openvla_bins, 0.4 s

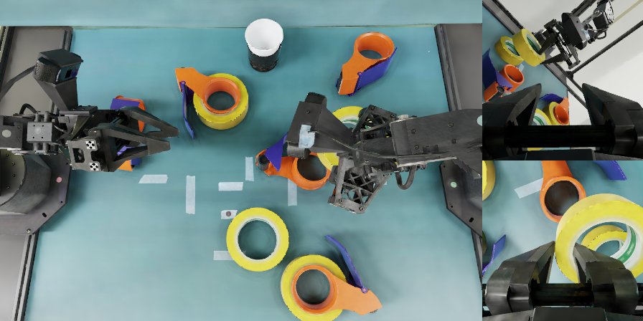R 174 10 556, -1 14 99, 36 -92 13, 20. L -112 -33 477, 100 1 -3, -4 40 -92, 50. Camera 679, -4 -28 -96

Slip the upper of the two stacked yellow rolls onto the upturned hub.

106 146 138 139 133 129 0 128 128 128 128 128 128 203
